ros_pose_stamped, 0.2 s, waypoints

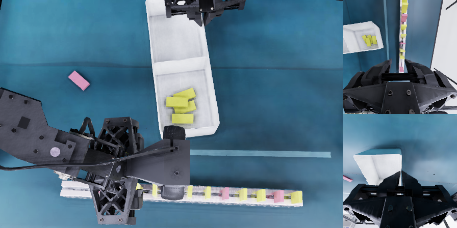R 246 -49 65, 0 -1 -100, 12 -99 1, 2. L -93 66 162, -1 -28 -96, -100 0 1, 42. Camera -167 6 798, 27 1 -96, 1 -100 -1
right_pose: {position: {x: 0.2458, y: -0.0493, z: 0.0653}, orientation: {x: 0.998, y: 0.060, z: 0.000, w: 0.005}}
right_gripper: {position: 0.0021}
left_pose: {position: {x: -0.0926, y: 0.0658, z: 0.1615}, orientation: {x: 0.701, y: -0.699, z: 0.096, w: 0.101}}
left_gripper: {position: 0.0418}

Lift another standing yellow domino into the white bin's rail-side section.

right_pose: {position: {x: 0.2446, y: -0.0496, z: 0.0625}, orientation: {x: 0.998, y: 0.057, z: -0.002, w: 0.009}}
right_gripper: {position: 0.0000}
left_pose: {position: {x: -0.1124, y: 0.0726, z: 0.1228}, orientation: {x: 0.697, y: -0.702, z: 0.105, w: 0.104}}
left_gripper: {position: 0.0429}
